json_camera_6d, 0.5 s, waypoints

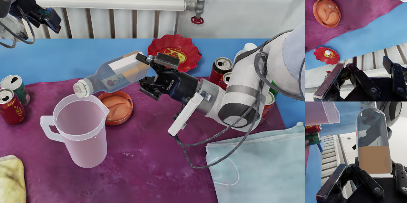R -45 -91 808, -91 -41 -10, 36 -60 -71, 60. L -279 -201 839, 21 24 95, -91 -30 28, 61. Camera 849, 4 -58 -81
{"right": {"position": [-0.045, -0.091, 0.808], "rotation": [-0.231, 0.684, -0.692, 0.356, -0.602, -0.715], "gripper": 0.060}, "left": {"position": [-0.279, -0.201, 0.839], "rotation": [-0.352, 0.923, -0.154, -0.912, -0.301, 0.280], "gripper": 0.061}}

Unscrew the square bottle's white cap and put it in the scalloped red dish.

{"right": {"position": [-0.052, -0.087, 0.818], "rotation": [-0.205, 0.691, -0.693, 0.356, -0.607, -0.710], "gripper": 0.020}, "left": {"position": [-0.301, -0.179, 0.824], "rotation": [-0.358, 0.918, -0.174, -0.914, -0.306, 0.266], "gripper": 0.062}}
